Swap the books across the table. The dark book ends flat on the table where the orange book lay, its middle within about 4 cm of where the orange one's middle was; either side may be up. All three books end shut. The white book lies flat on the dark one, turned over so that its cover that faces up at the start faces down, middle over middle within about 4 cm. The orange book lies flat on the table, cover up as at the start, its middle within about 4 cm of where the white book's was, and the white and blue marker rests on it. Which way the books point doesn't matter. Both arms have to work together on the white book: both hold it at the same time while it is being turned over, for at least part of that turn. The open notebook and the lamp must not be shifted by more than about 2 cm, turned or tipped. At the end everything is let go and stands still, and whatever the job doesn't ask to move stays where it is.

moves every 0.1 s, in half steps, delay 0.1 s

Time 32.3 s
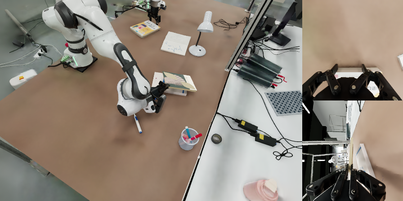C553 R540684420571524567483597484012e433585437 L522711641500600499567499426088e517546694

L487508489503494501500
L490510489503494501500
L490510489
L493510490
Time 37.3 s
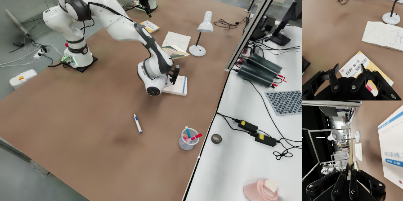C553 R541669468529519594489598484012e441580448 L515684631549587503498504400081e510541709

R484466578510484506490 L493490438525542469500
R484466578510486506490 L492488437525542469500
R482466579510486506490 L492490437523542470500
R482468579508486507490 L491488435523542470500
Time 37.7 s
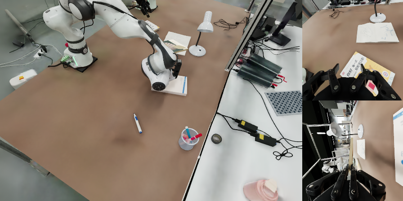C553 R541667479522516596491599486012e443580451 L513680627559581502479518404081e507543704

R482468579508486507490 L491488435523542470494
R482468579508486507490 L491488435522542468494
R482468579510488506490 L491488435522542468493
R481468580509488504490 L488488434522542468500
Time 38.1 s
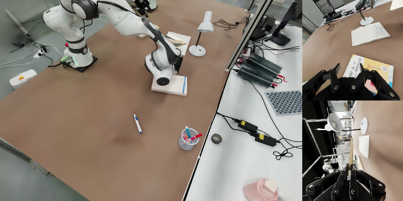C553 R541665490516513598492599488012e445579453 L512677622568573498463533413075e505544700

R481468577509490504490 L488488434523542470500
R481468577509490504490 L490488433522542468500
R484468578508492503490 L492488432522542468500
R486468577508492503490 L492488432522542468500
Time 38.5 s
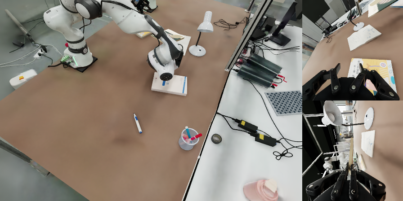C553 R541663500509510599493599491012e447579456 L511673617576565492451548427073e502546696

R489470578509494500490 L489488431519540468495
R490470577509494500490 L489486431519540468495
R493472578508496498490 L489486431518540466494
R496472579508498498490 L488486429518540466500
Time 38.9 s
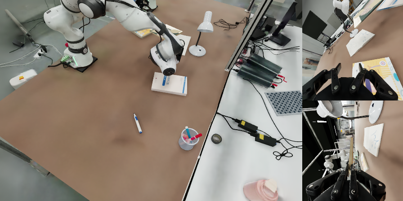C553 R540661511503507600494600493012e448579458 L510670612581556484446563444069e500548694

R498474580510500497490 L488486429517540464500
R500474579510500497490 L488486429517540464500
R500476579509502495490 L488486429517538464500
R502476578509502495490 L489488431516538462500
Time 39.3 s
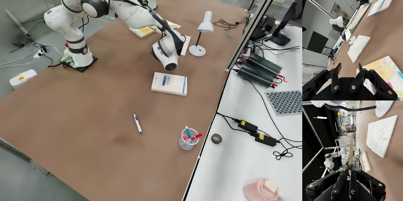C553 R539660522499505600497600495012e450579461 L510666606585545473447576462067e498549692

R502478578509502495490 L490486429516538460495
R502478578510502497490 L490488429515536459495
R503480557510504497490 L491488430515536459494
R503484537509506500490 L494490431514534457500
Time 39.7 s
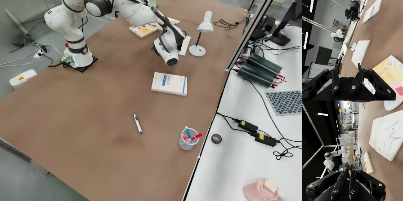C553 R539658533496503600500600497012e451579464 L510662600586534462457588479062e497550690

R504486516507508501490 L495490430512534458500
R505488504507508501490 L498490431511532456500
R505486502507508501490 L502492434510530454500
R504486503507508501490 L504494435509530452500
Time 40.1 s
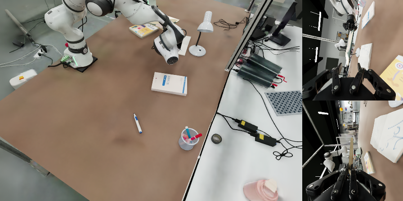C553 R539658536495502600501600498012e452579465 L511658593585520452473596493061e495552687

R501488502505508502490 L509498435507526453500
R498492501504504503490 L516502435507524456500
R498494501 L525506435504518469500
R498492501 L531510434501514479500
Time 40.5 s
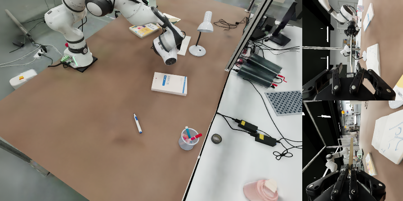C553 R540657536498499600500600501011e452579465 L515656586583505444494600500061e494555683

R499492503 L536510434499510489500
R499494503 L536510434497508495500
R498496501 L525514440497508499500
L519516441497508499500
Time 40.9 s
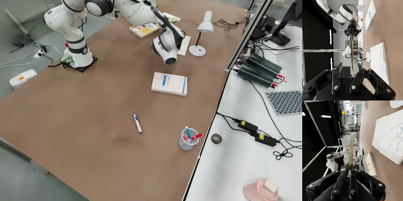C553 R539656536498499600500600501011e451578465 L522655582582501443500600501061e495556681

L514518443499508498500
L510520445499508498500
L507522449500508500500
L506524450498508501500
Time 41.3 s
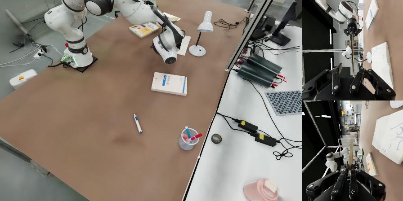C553 R539656536498500600500600500011e451578465 L526654579582500443500600501061e497556680

L506522450497508499500
L506522450497508499500
L505522453497508499500
L501524454499508498500
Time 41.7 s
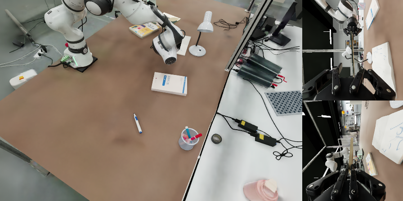C553 R539656536498500600500600500011e451578465 L528654577582501443500600501061e498556679

L498522456499508498500
L494522458500508500460
L491522462498508501460
L491522462498508501460
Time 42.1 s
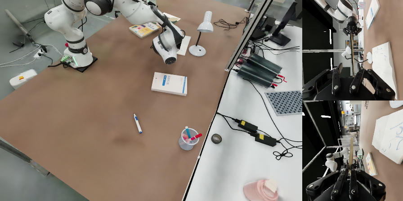C553 R539656536498500600500600500011e451578465 L529655576582501443500600501051e498557679

L492520463497508499460
L492520463497508499475
L494516467497506499481
R499502503 L495508473497506499493
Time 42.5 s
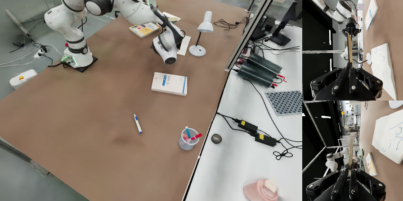C553 R540656535499499600499600501012e451578465 L529657574581501442500600502006e498558678

R498500510 L493504479497506499493
R497500515 L492502484497504499493
R497498520 L490500489
R497498520 L490498489
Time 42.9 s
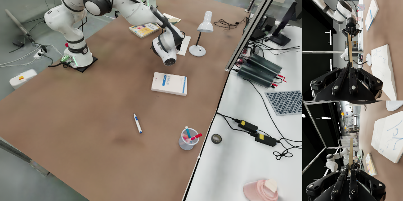C553 R540657533500500600499600500011e451578464 L529658573581500441500600500006e498559676

R495498521 L490496489
R495498521 L490496489
R495498521 L491496491
R496498522 L491496491
R496498522 L491496491
R496498522 L491496491
R495498521 L491496491
R496498522 L491496491
R496498522 L491496491
R495498521 L491496491
R496498522 L491496491
R496498522 L491496491
R496498522 L491496491
R496498522 L491496491
R496498522 L491496491
R496498522501496497527 L491496491
R496498522501496497527 L491496491
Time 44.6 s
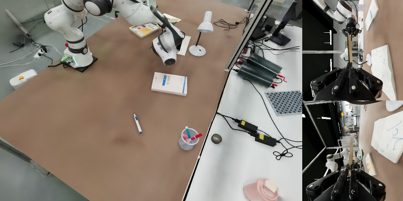C553 R540657533500500600499600500011e451578464 L529658573581500441500600500006e498559675

R496498522501496497527 L491496491
R497500515499498498517 L494496497
R498508501 L501490506
R503510487 L503488510
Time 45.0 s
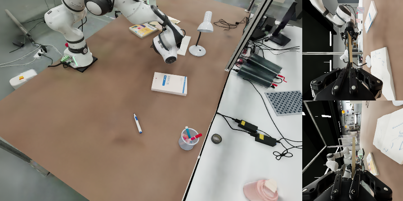C553 R539655538498499600499600501038e451578465 L528659570579501439499600500006e498560674

R503508485 L504488512
R503508487 L504488512
R502506490 L504488512
R502504495 L501488511
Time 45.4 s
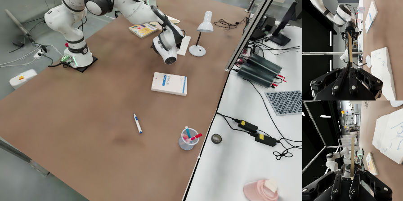C553 R539656536498499600499600501038e451578465 L528659570580500440500600500006e498560674

L501490511
L501492511
R500500500499500498520 L499494512
R499498498499500498520 L498496510
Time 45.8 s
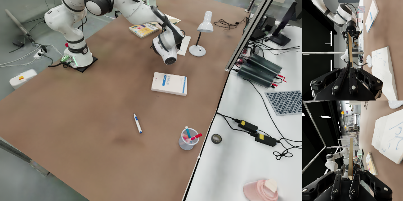C553 R539657536499500600499600500039e451578465 L528658570580499440501600500006e498560675

R499498471500500500525 L499500507
R499498446500500500511 L498502505
R500500421500498500512
R497498407502496499506
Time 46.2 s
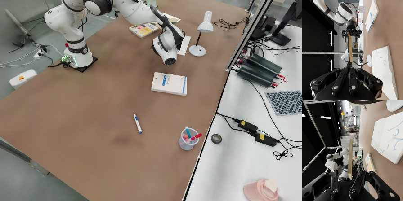C553 R540657532501500600500600500064e450578464 L528657572580500440500600500006e498559676

R492498403494494492506 L514506522502498504494
R493500404484492486500 L528508546503496505494
R492508407473488478500 L546510564505494509494
R492512410466486473500 L562510572504492512494
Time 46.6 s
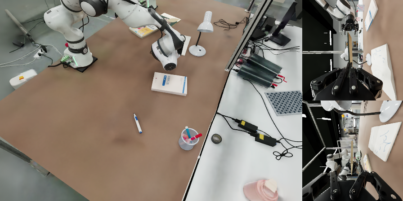C553 R541657518503504600504600495070e448577460 L530658575581501441500600501006e498558677

R491516412461484468500 L573510572503492514494
R493522412460484467500 L580512571503492514494
R494530411458484467500 L581514569502490517494
R495536408458484467500 L581514569502490517494
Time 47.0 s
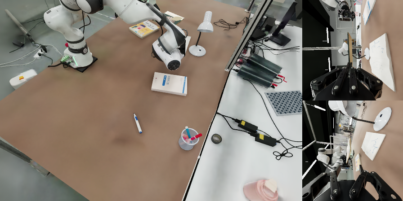C553 R541658504501522598521595478070e446575460 L539660585583505445497600504006e502554681

R497540407459484469500 L577514566502492517494
R497540407458482470500 L577514566501492515494
R499542406458480470506 L576514564501492515494
R499542406458478472506 L577514562501492515494
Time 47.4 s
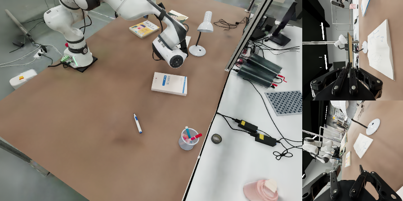C553 R541662491501541591538584462070e444572460 L550662596586512450491599507006e506550686

R500542408458476472507 L575514558501494515494
R500544408458476475500 L576512555500494513494
R500546408458474475500 L575512554498496514494
R500546408457474477500 L574512552498496514494
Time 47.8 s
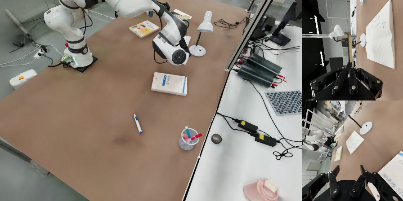C553 R542667477501558582554568451077e443571460 L561665606588518457485598509006e511548691

R500546408457472477500 L574514552498496514494
R501546410456470480500 L574512552500496513494
R501546410457468482505 L576512551499496512494
R501546410457468482505 L576514551499496512494
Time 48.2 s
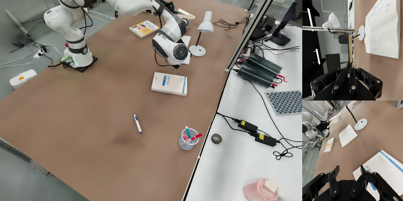C553 R542672464502573568568549446077e442570461 L572668616589524462479597511006e515546695

R502548409458468484507 L576516551497496513494
R501548407456466484500 L574518552498496514494
R500550408457466486500 L573518550498496514494
R501550410456466489500 L573518550500496513494
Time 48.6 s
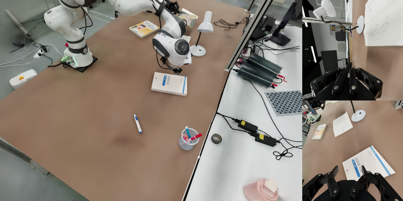C553 R543678450502585552580530448084e443570462 L583671625590529466474596512006e519545698

R499552411457464491500 L573520550499494512494
R498556413458464493500 L573522550499494512494
R496562414457464495500 L573528550499494512494
R496568414458464497500 L572534548499494512494
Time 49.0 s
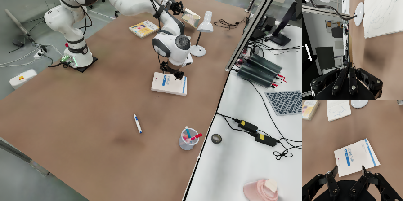C553 R544683437502594534589513457084e444570463 L594675634590534472468594513006e523544700

R497572416459462499500 L564546541498494510494
R500576417457462500500 L557558531498496510494
R500584426460464501500 L537566515497498508494
R501590432461466502500 L524572499
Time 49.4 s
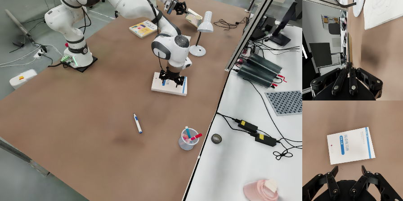C553 R544690425502599514595502470084e445572463 L602679642589538476464592512006e526545700

R500574457473474505500 L516574487
R499552476482484505500 L514572479
R500532487491490505500 L516572478
R499518489494492505500 L516570478
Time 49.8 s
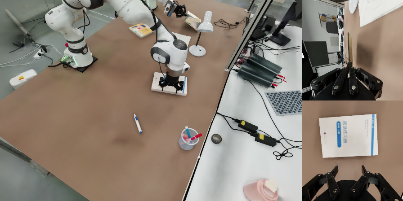C553 R544698419502600503598499480084e448575464 L602687643589540477461591512006e528548693

R496514488494494505500 L514558479497504504514
R497514490494494505500 L513548482500504509508
R498514492496496505500 L511540483501504515513
R501514497 L509536486501502520500
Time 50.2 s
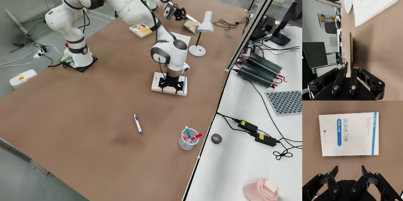C553 R543699418501600501598499482084e448575464 L602693642588541477461591513016e530552686

R504512498 L509536491503502523508
R505506497 L508536494505502522500
R505502497 L508532494505504522507
R503498496 L509530495505504522500
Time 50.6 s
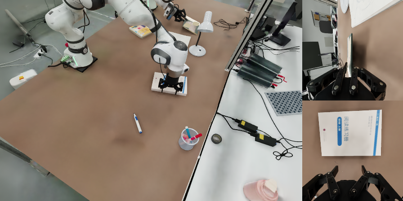C553 R543701418500600500599500484084e449576464 L602698642584549478453587514023e531552686

L509530495506504524506
L509528495506502524500
L510526497506502524506
R496498502 L510526497505502522500
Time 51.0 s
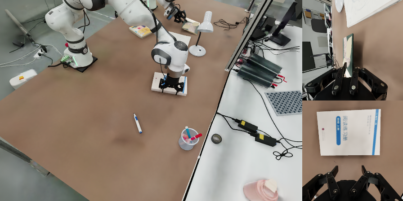C553 R544700418500600500599500484084e449577464 L601701642579558479444581516029e533552687

R496498502 L504522500506504520500
L498518501504504516500
L488512504504504512500
L481506507502504508500
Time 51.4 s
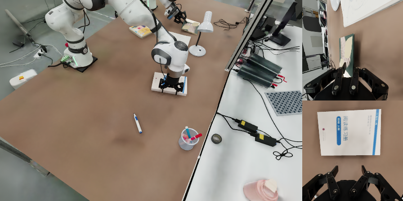C553 R544700418500600500599500484084e449577464 L600704642574564480438576517032e535552688

L475498508501504506500
L468492512
L460484514
L458478515
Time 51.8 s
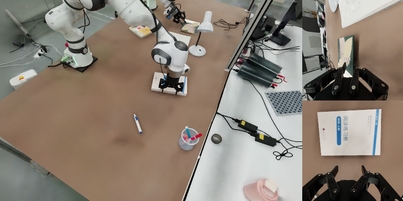C553 R543700418500600500599500484084e449577464 L597704642573566480437575518032e534551689

L455454514500502509508
L455434514498502514508
L457422509496502522520
L464420505494502523513
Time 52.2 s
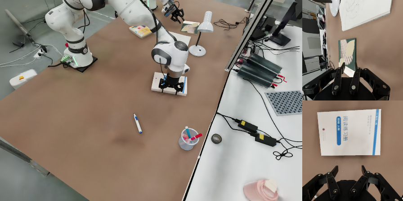C553 R543700418500600500599500483084e449577464 L591699642570568479435573519041e531547696

L474426507494500523511
L484450513497498515500
L488466511498498514506
L488480508498500514507
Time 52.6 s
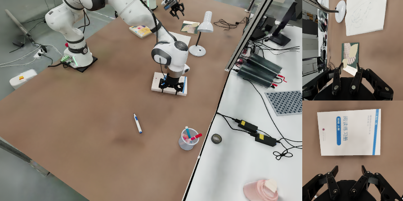C553 R543700418500600500599500483084e449577464 L588688641564573475429568518053e527542711

L488486504500500513507
R499500503500500500505 L493488504500500513500
L496486505499498512500
L496486505499498512500
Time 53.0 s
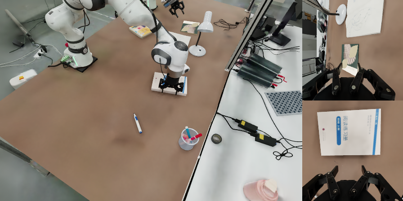C553 R543700418500600500599500483087e449577464 L586685640561575475426565518059e526541715

L497484504499498512500
L497484504499500512500
L498490505500500509500
L500494509499500507500
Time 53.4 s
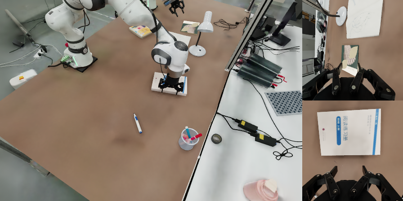C553 R543700418500600500599500483089e449577464 L585682639558577474424563518059e525540718

L500500509
L501502511
L503504510
L503504510
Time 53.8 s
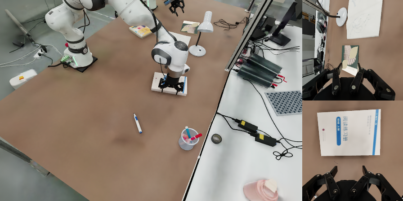C553 R544700418500600500599500483089e449577464 L584682639557578474424562518059e525540719

L504502507
L503500505
hold
hold
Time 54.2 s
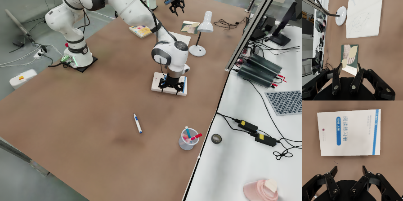C553 R544700418500600500599500483089e449577464 L585682640556579474422561518059e525540720

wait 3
R498516501
R498532501
R500546500
R504556500
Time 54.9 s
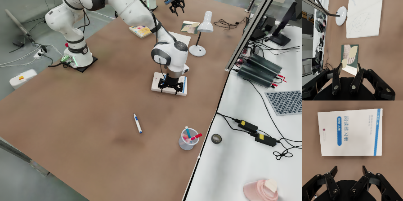C553 R542702418499600500599501483089e450577464 L585682640556579474422561517059e525540720

R512560498
R517560498
R518554500
R521546501
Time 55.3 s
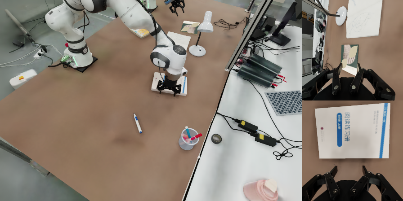C553 R541708420498600501599502483089e451579463 L585682640556579474422560517059e525540720

R522532507
R524524512
R524518517
R524516519
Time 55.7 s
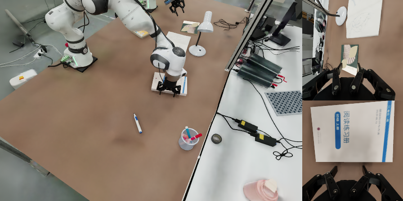C553 R542711422498600501599502483089e452580463 L585682640556579474422560518059e525540720

R520516521
R520516521
R518514522
R517512520
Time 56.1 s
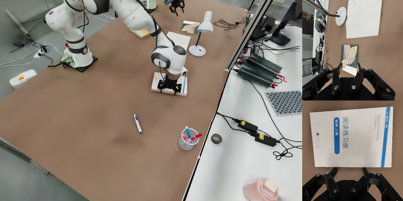C553 R543711425498600501599502483089e452580464 L585682640556579474422560518059e525540720

R517512525498496496500
R518512531
R519512537
R518510540498496496500
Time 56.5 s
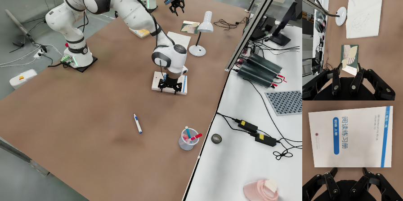C553 R544711427498600501599502484089e453580465 L585682640556579474422560518059e525540720

R518510543498496496500
R518510543498494496500
R517508545498494496500
R516506544500496496500
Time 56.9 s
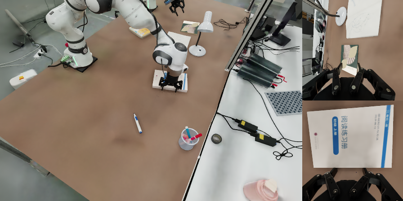C553 R546712432498600500599502486089e454580467 L585682640556579474422560518059e525540720

R514506545500496496500
R514504545
R514504545499496498500
R512504545499496498500
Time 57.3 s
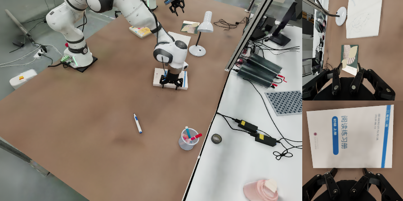C553 R547712438498600500599502488089e454580469 L585682640556579474422561518059e525540720

R512504545
R510504546499496498500
R510504545
R510504545
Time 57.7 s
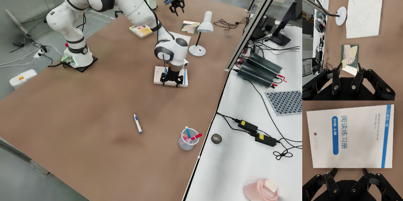C553 R548712443498600500599502490089e455579471 L585682640556579474422561518059e525540720

R510504545
R508506546
R510506545
R510506546500498496500
